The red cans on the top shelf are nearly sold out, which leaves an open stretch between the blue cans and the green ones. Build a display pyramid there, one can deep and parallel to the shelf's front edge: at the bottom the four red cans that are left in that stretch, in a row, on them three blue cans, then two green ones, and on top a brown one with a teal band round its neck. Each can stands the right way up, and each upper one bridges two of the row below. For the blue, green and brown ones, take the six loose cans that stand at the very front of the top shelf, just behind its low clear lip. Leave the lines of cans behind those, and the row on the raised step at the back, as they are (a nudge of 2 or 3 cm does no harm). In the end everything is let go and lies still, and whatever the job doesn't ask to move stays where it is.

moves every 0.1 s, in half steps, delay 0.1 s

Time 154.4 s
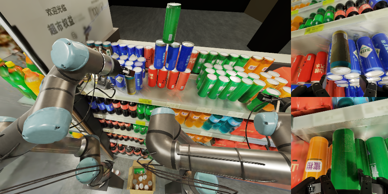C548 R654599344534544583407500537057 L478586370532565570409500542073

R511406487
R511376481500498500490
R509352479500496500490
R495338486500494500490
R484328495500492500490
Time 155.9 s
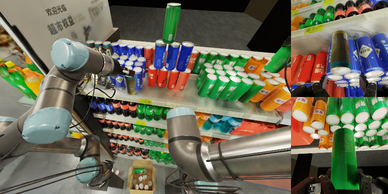C548 R634540354527545585405500530057 L478586370532565570409500542073

R394394576
R400402573502498498490
R417420561
R431434552
R454454535
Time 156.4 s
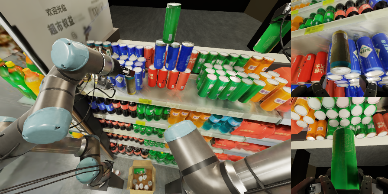C548 R618524366526545585404501529057 L478586370532565570409500542073

R471470522
R485484513
R494492506
R498496504
hold
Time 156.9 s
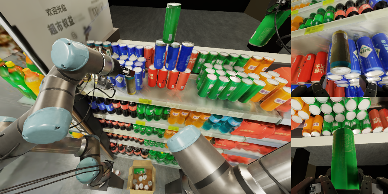C548 R614520368526545586404501529057 L478586370532565570409499542073

hold
hold
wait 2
R484502509500490500490
R438508535496466500490
R365514567492434500490
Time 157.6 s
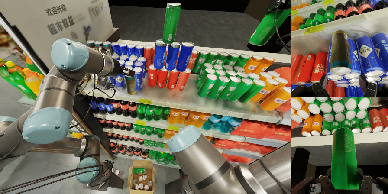C548 R613520369524544586404501526057 L478586370532565570409499542073

R285516594490398501490
R306514581492412500490
R254512577496392500490
R217508561500382502490
R266506543502404502490
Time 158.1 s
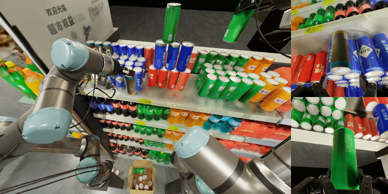C548 R584522382482548586402501479057 L478586370532565570409499542073

R245502528504398504490
R260500509506406506490
R294498499506420506490
R352498496504444504490
R408498495504466504490
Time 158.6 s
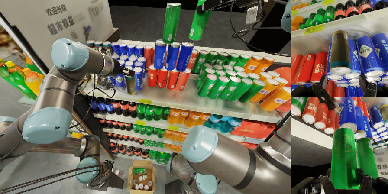C548 R549523385442545568424500435057 L478586370532565570409499542073

R450498497502482502490
R476500497500490500490
R488500499
R494500498
R496500498
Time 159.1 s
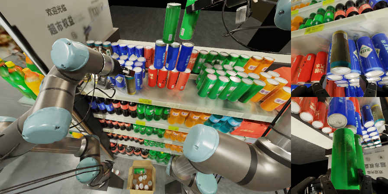C548 R543522384437545563429500429057 L478586370532565570409499542073

hold
hold
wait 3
R498504504
R494508508
R491516511
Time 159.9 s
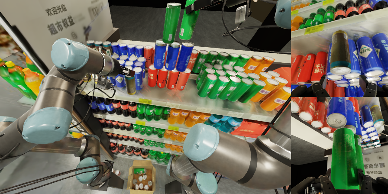C548 R543523385437545563429500429057 L478586370532565570409499542073

R487520513
R487524511
R488524509
R492522504
R494518502
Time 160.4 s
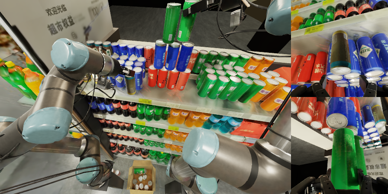C548 R541526387437545563429500429057 L478586370532565570409499542073

R496514500
R498512498
R498508498500500502516
R498504498500500502516
R498502498502500502516
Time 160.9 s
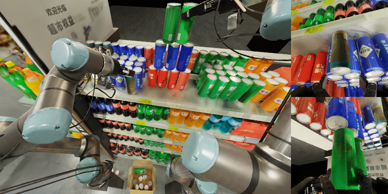C548 R541528387437545563429500429057 L478586370532565570409499542073

R498500498502500500516
R500498498502500500516
hold
hold
hold
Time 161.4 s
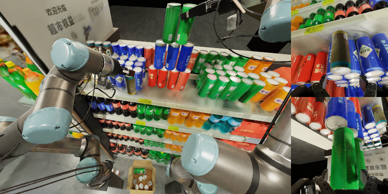C548 R541528386437544564429501429073 L478586370532565570409499542073

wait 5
R500502502
hold
R504498498
R508494494
R517484485
R525474477
R534464466
R542456460
R540456460
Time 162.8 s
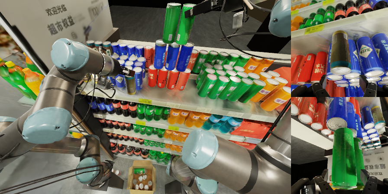C548 R544525383437544563429501429073 L478586370532565570409499542073

R536460462
R525472473
R515482483
R507492490
R504496496
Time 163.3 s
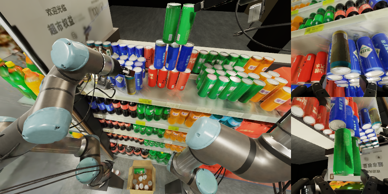C548 R548520379437544563429501429073 L478586370532565570409499542073

hold
hold
hold
hold
R516504495498504500500
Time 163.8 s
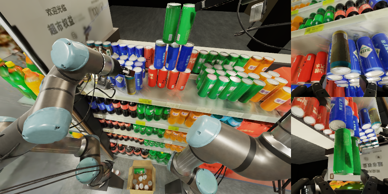C548 R549520379437544564429501429073 L478586370532565570409499542073

R553514483498512498500
R598528467498524498500
R633540445498534498500
R649548432500542500500
R638550428500544500500
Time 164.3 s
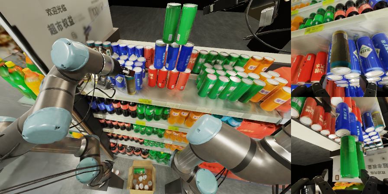C548 R559523375442545568424500435073 L478586370532565570409499542073

R607540440502536502500
R570528456502526502500
R539516474502516502500
R519510485502508500500
R508504494
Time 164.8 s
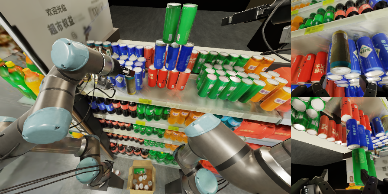C548 R575528367455544577414500450073 L478586370532565570409499542073

R502502496
hold
hold
hold
hold
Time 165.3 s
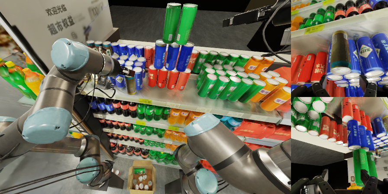C548 R575528367456544578413501450073 L478586370532564570409499542073

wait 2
L502506502506496498500
L504514502510490495500
L506524504520488491500
L506530506525488489500
L506536508529490486500
L506540508531492486500
L504542508533494486500
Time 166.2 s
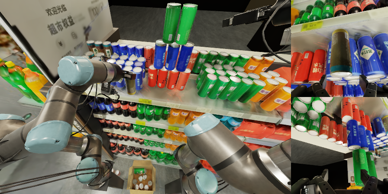C548 R575528367455544578413501450073 L479590371530554578407500536073

L504542508533496486500
L504542508533496486500
L504542508533496488500
L502544508531496488500
L502544506531496488500
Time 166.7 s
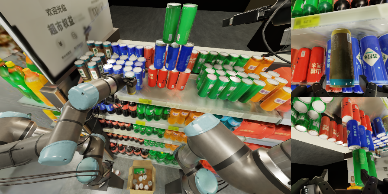C548 R575528367455544578413501450073 L480596372532538587406500534073

L502544506530496490500
L502544506528498491500
L502544506526498491500
L500546506522498493500
L500546506520498493500
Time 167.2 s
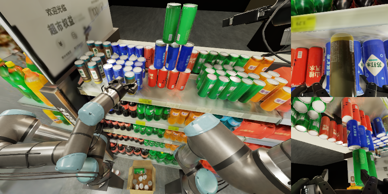C548 R575528367455544578413501450073 L481603373532523592406500533073

L500546504518498493500
L502544504514498495500
L502540504512500495500
L500534504510500497500
L500528502508500498500
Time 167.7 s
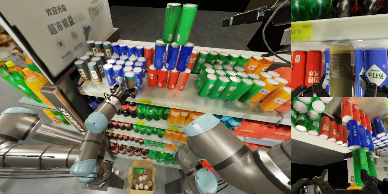C548 R575528367455544578413501450073 L481608374532515594405500532073

L500522502
L500516502
L500512502502500500460
L500508500500500500460
L500504500500500500460
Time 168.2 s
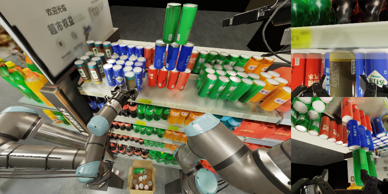C548 R575528367455544578413501450073 L481611374532512594405500532073

hold
L500502500500500502460
L500502500500500502460
L500502500500500502460
L500502500500500502460
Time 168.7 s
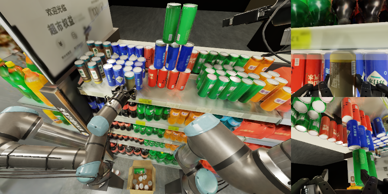C548 R575528367455544578413501450073 L481612374532512594405500532057

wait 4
L502484500
L502466500
L502434500
L500402500
L500372498
L500348496
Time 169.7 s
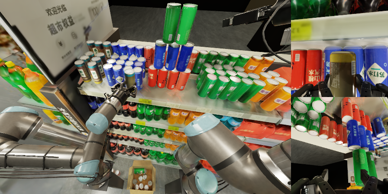C548 R575528367455544578413501450073 L481604374532513594405499532057

L502332494500502498490
L502322494
L506318492500504498490
L504360494
L506358492500506500490
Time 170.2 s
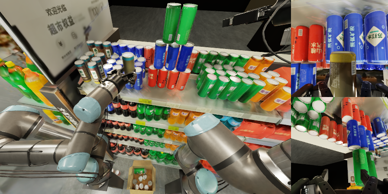C548 R575528367455544578413501450073 L482581373533513594406500533057

L512356491500506500490
L517342489500508500490
L527332489500512500490
L535326488500514500490
L550326491500516500490
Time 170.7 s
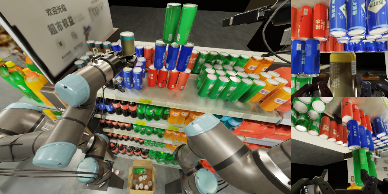C548 R575528367455544578413501450073 L484556372537513592407500537057

L560328495500518500490
L574334500500520500490
L586338503500522500490
L601348511502524500490
L611354516502526500490
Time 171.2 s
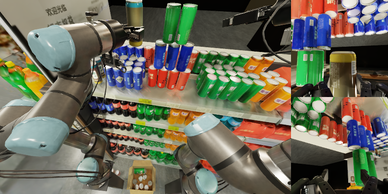C548 R575528367455544578413501450073 L495531371546513588412500547057

L619362524502526500490
L626368529500526498490
L632376537500526498490
L636382541500526498490
L628396541500524500490
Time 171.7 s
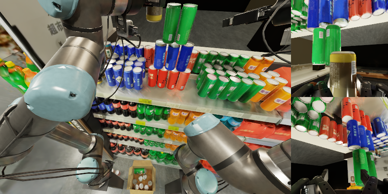C548 R575528367455544578413501450073 L514511375558513581419500558057

L618406540500520500490
L596426533500516500490
L578442528500514500490
L551462519500508500490
L531476512
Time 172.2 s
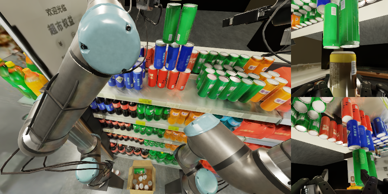C548 R575528367455544578413501450073 L529500380565513575424500565057

L514486507
L506492504
L502494502
hold
hold
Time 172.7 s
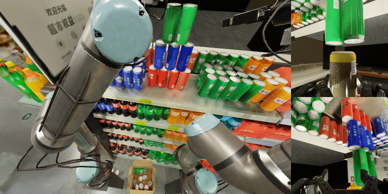C548 R575528367455544578413501450073 L532498381566513574425500566057

hold
hold
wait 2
L504504506
L509506512
L515510519
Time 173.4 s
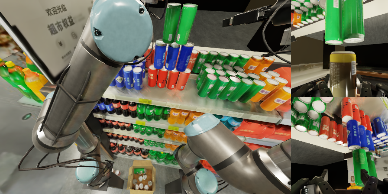C548 R575528367455544578413501450073 L532497382566513574425500566057

L519512525
L521514527
L522514529
L522516529
L521518527
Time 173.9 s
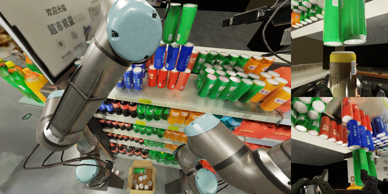C548 R575528367455544578413501450073 L535500385566513574425500566057

L517522523
L515524519
L513524513
L508522508
L502516504
